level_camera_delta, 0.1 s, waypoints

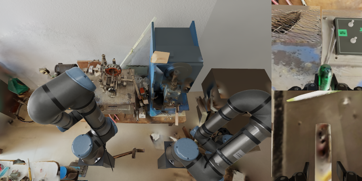R 593 1222 264, 13 97 20, 85 0 -52, 49. L -392 1020 578, -3 87 50, -100 0 -5, 23. Camera 1244, -1 85 52, 100 2 0

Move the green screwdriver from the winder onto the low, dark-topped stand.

R498460497501499500499 L502471478500501500477
